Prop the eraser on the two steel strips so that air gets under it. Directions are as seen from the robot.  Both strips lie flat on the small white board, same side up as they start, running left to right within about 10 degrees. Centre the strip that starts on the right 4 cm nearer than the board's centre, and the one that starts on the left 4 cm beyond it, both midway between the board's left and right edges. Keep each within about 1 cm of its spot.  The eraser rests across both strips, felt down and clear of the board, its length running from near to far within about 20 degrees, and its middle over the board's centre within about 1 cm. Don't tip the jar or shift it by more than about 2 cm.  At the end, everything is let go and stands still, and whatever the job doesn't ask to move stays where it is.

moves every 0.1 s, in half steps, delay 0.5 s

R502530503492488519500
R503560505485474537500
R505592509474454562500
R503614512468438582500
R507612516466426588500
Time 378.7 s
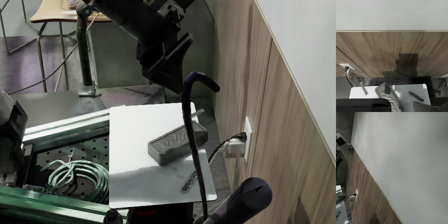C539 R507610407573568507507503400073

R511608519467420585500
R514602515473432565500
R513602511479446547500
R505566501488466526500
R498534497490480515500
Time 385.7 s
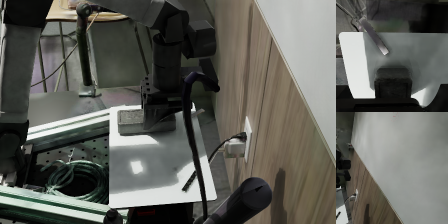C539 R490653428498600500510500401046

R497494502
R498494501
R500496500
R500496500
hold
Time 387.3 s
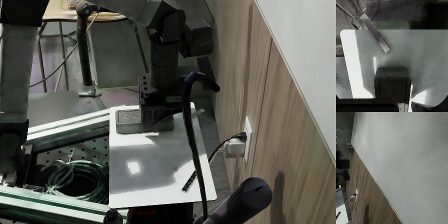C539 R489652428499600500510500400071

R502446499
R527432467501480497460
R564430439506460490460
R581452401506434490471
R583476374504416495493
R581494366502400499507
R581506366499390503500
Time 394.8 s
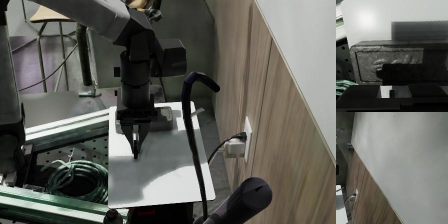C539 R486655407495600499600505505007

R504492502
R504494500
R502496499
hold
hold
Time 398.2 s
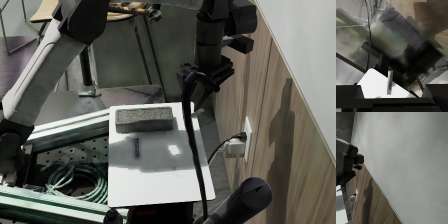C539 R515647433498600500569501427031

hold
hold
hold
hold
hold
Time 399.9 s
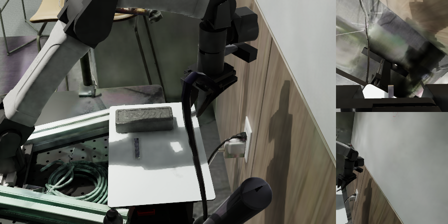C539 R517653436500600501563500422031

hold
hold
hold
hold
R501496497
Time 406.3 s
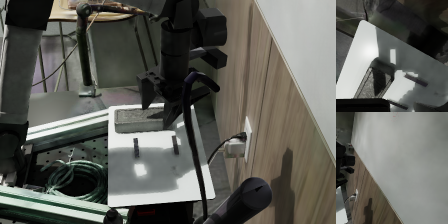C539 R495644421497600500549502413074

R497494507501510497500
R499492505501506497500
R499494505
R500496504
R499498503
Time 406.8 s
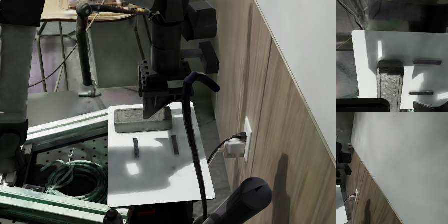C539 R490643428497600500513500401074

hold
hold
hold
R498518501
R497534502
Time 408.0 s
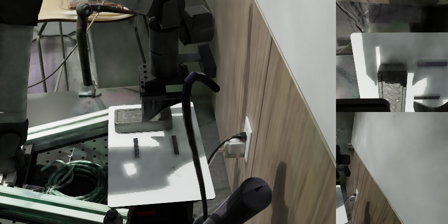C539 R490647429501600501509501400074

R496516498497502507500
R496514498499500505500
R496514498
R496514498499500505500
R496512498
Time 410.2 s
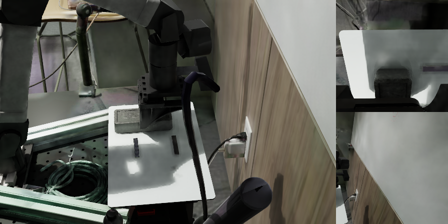C539 R487652429497600500509500400046

R529514462500488493490
R520522486501490495490
R506526494501492497490
R495518496499494503490
R493508497
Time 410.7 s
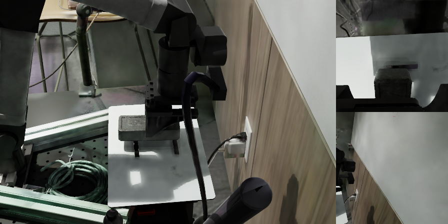C539 R493647414496600500505500400046

hold
hold
hold
hold
hold
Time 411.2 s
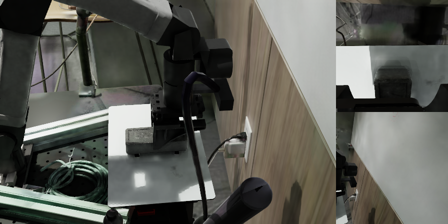C539 R496651411499600501509501400046

R497498499500498500529
R499498498500500500529
R499498498500500500527
R497498499500500500507
R498500501
R500500500
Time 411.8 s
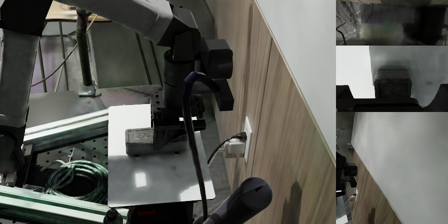C539 R496651411499600501510501400046

R497498499
R498476501
R500456500
R504416500
R520382502502500487500
R524380505502500480500
R521392504503500477500
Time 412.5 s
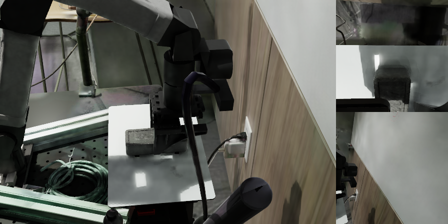C539 R495651411498600501510501401074

R518428503503500482500
R518458503502502485500
R518474503502500487500
R515476502502500487500
R515476502502500487500
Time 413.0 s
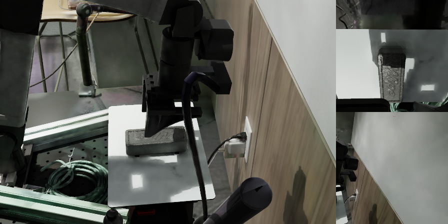C539 R491637410492600500510501401074

R515476502502500487500
R515476502501500490500
R511482503502500492500
R504492502
hold
hold
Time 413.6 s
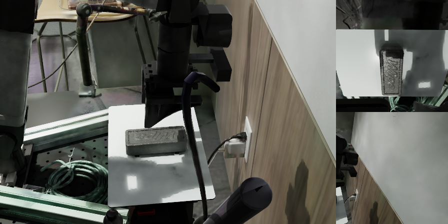C539 R492633410495600500510501401074

hold
hold
hold
hold
hold
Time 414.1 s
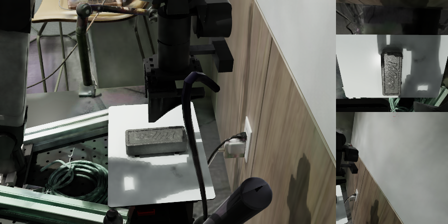C539 R494630411500600501510501401074

hold
hold
hold
hold
hold
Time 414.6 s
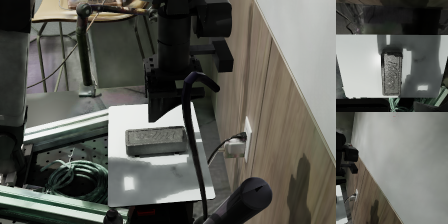C539 R494630411500600501510501401074

hold
hold
hold
hold
hold
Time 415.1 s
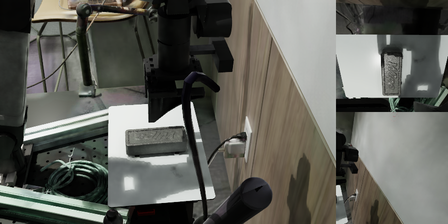C539 R494630411500600501510501401074

done
